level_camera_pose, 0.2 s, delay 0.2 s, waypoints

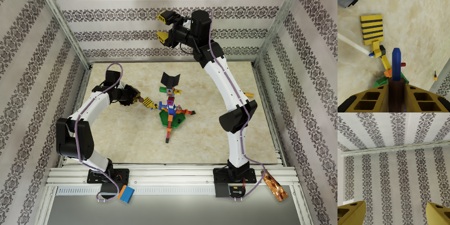R -45 472 653, -82 2 56, -7 99 -13, 62. L -184 803 546, 52 75 42, 51 -66 54, 17. Camera 966, -2 87 49, 100 2 0
R489618413418502556493599487062 L454701387552575542551434554017

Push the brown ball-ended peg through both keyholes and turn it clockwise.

R475629398420516557529595513062 L449707375544585530560448560000
